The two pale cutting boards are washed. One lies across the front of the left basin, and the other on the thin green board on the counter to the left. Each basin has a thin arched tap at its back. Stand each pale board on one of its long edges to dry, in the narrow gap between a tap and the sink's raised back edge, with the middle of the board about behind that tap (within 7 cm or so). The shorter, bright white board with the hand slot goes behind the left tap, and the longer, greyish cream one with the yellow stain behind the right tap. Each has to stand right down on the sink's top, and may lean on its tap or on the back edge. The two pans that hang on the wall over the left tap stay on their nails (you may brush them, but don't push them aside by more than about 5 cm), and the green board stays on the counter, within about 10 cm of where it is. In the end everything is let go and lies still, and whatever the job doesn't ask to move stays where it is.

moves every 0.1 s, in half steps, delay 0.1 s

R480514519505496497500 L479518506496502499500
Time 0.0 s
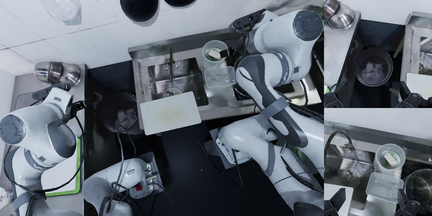C573 R561662356484588546594500534088e598615210 L392662297487589544595498531088e457614162

R463528538510492492500 L455536513494504497500
R446542556512488488500 L434552519492504497500
R453538547510490490500 L438544518492504499500
R449540548510488488500 L430546518492504499491
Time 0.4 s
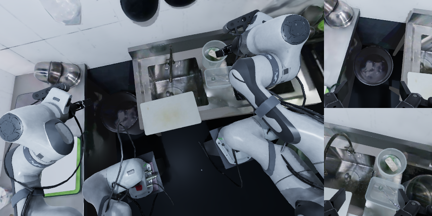C573 R556666361485586549593496537088e597612213 L388667298490590542595497530088e455610165

R445538549512488488500 L424544517492504501491
R436540554515486486500 L412544515492504501493
R448532540510490488500 L425530511492504501500
R443536537510490488495 L421532509492504501500
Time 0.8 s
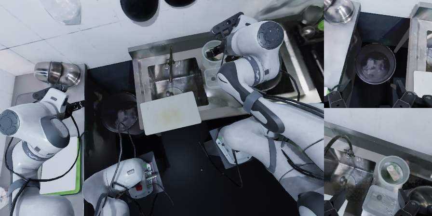C573 R548671367486584553590488542088e595605220 L380675299493592539596495529079e450603172

R435536535512490488495 L415532508492506501500
R424538538514488488500 L408538504492506501500
R440532528512492490500 L424530505492504501500
R437536524512490490500 L422532503492504501493
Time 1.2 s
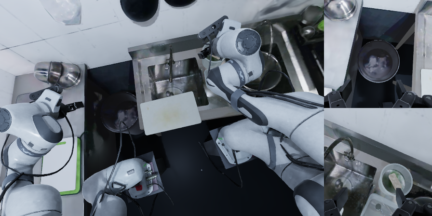C573 R539677372488581557586480547083e590599228 L370681299495593535596494527079e444597180

R433536523514490488500 L419532500491506503493
R427538522517490487500 L409536496492506501494
R444530517512492490500 L425528499494506501500
R443532512512492490500 L423530497494506501500
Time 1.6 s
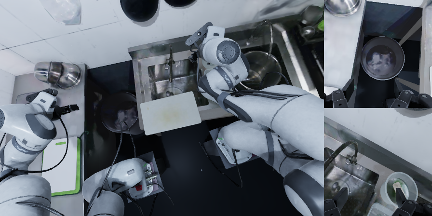C573 R529681374488578561582473550083e584595234 L362686297497595532596494526072e440593187

R437532509514490490500 L422530495494506501500
R424534507516488489500 L414534491492506501500
R440526506512492490500 L430526496494504501500
R437526501512492490495 L428526494494504499493
